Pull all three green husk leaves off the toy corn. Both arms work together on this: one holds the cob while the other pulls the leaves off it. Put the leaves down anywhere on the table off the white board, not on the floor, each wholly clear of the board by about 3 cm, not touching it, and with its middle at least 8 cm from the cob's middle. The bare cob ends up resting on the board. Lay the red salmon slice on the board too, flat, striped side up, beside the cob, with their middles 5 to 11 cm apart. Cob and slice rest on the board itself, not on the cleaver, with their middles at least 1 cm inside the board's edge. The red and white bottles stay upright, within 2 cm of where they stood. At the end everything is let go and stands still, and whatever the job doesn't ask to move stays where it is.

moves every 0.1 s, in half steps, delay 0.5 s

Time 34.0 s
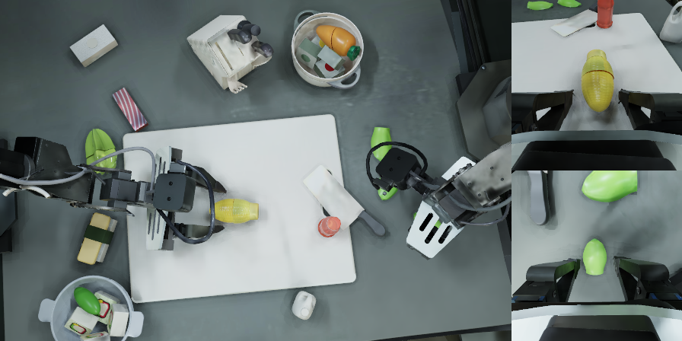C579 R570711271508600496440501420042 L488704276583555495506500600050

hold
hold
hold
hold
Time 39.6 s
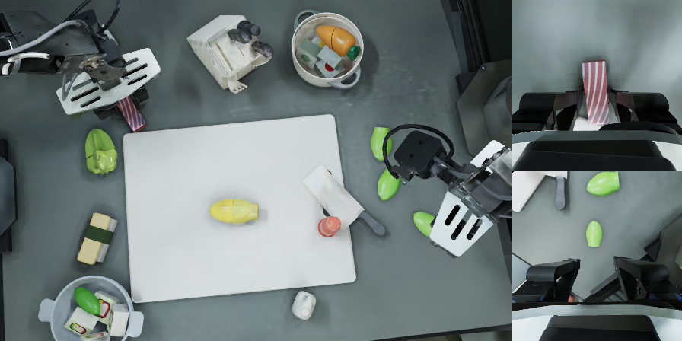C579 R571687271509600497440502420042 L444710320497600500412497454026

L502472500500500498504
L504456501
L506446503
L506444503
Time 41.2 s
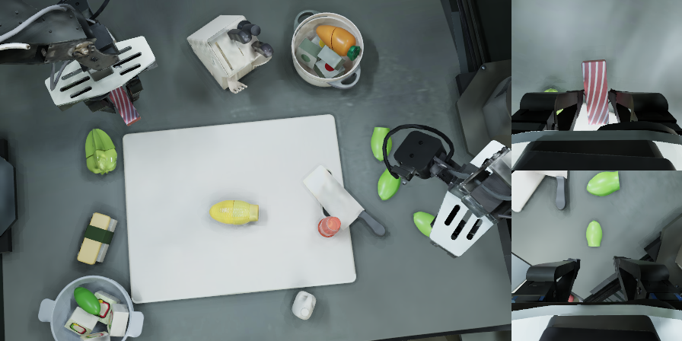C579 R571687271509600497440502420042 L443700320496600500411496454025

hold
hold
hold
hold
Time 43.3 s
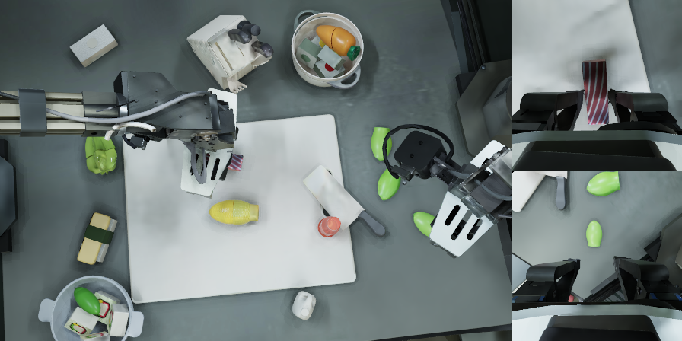C579 R571687271509600497440502420042 L483706294496600499477498403025

L497506492500500502517
L499504492500500502511
L499504492
L499504492
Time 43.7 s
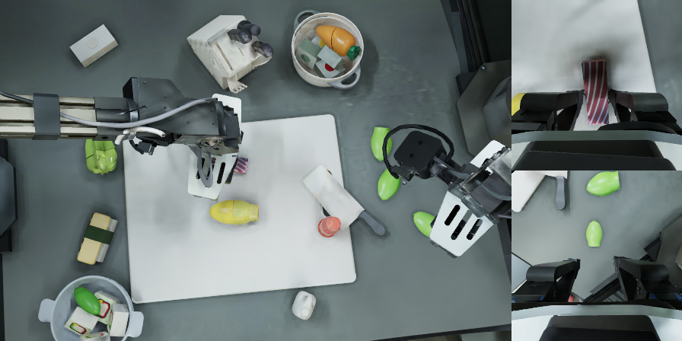C579 R571687271509600497440502420042 L484708294497600499477499403025

L499502496
hold
hold
hold
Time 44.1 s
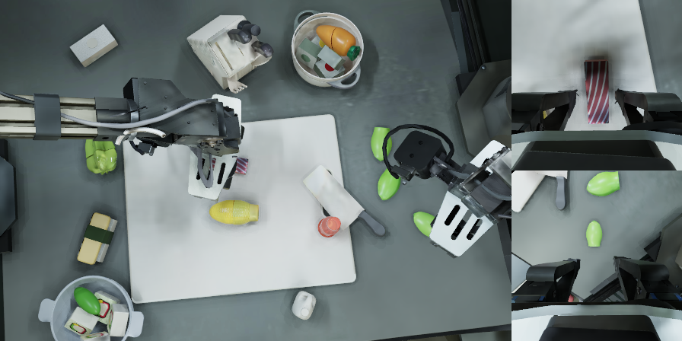C579 R571687271508600497440502420042 L484709294497600499477499403042

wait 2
L498484500
L496468499
L484442498
L477418495
L457408492
L439412491
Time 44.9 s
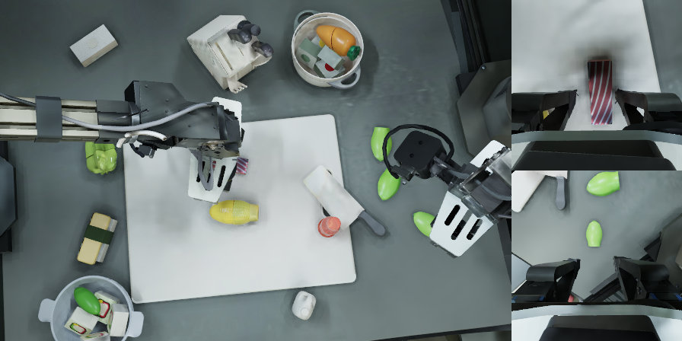C579 R571687271508600497440502420042 L483709293496600499477498403042

L435424491
L439434489
L459460492
L478482495
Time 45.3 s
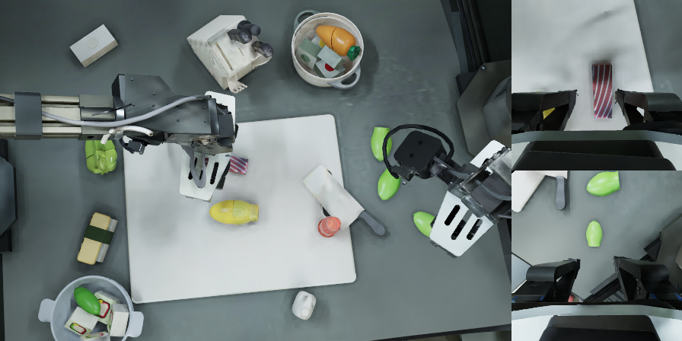C579 R571687271509600497440502420042 L479698293496600499477498403042

L490496499
L494500499
L494500497
L494498499
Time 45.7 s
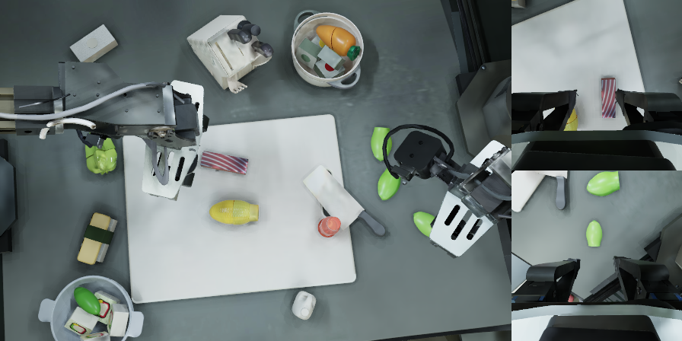C579 R571687271509600497440502420042 L470687292497600499477499403042

L494500499
L496500497
hold
hold
hold
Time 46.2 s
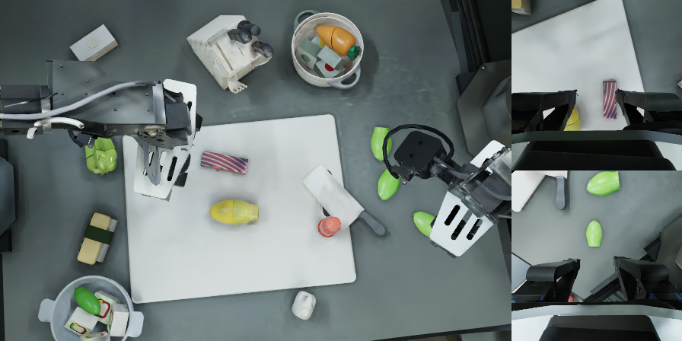C579 R571687271509600497440502420042 L470686291496600499477499403042

hold
hold
hold
hold
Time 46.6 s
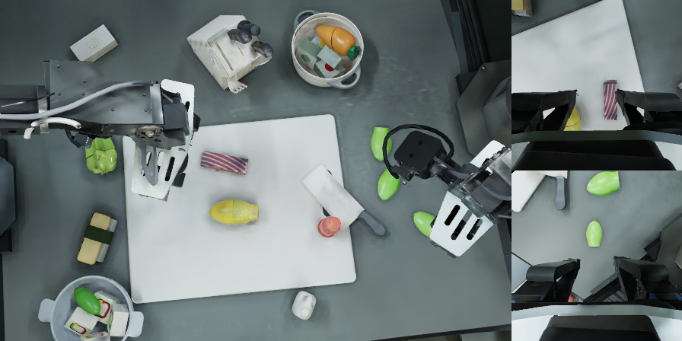C579 R571687271509600497440502420042 L469686291496600499477498403042

hold
hold
hold
hold
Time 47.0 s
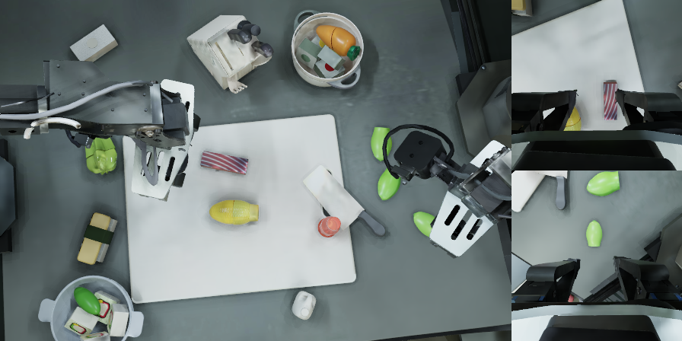C579 R571687271509600497440502420042 L469686291496600499477498403042

hold
hold
hold
hold
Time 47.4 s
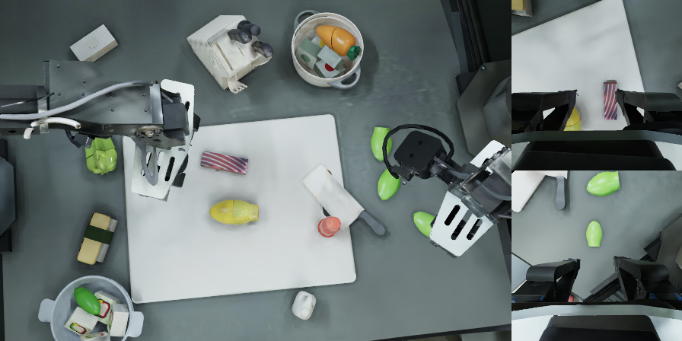C579 R571687271508600497440502420042 L469686291496600499477498403042

done
